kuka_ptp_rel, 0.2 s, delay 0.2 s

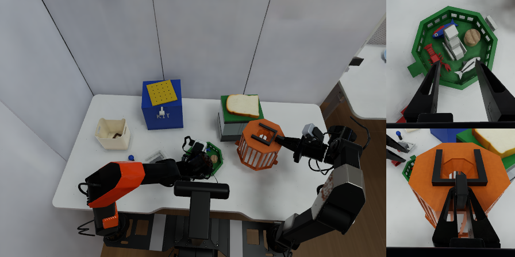R joints -25 91 -73 54 71 -70, 283 -283 227, 48 82 -31, 86 -51 -2, 12. L joints -67 104 -69 16 31 -32, 243 -2 109, 66 -28 -70, -38 -92 1, 44. Camera -150 5 933, 55 3 -84, 6 -100 0

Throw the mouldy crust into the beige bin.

R: PTP_REL {A1 -3.62, A2 0.68, A3 1.74, A4 0.07, A5 0.54, A6 -2.76}
R: GRIP(0.0)
L: PTP_REL {A1 -0.54, A2 2.09, A3 -3.94, A4 4.48, A5 1.66, A6 -3.82}
L: GRIP(44.5)
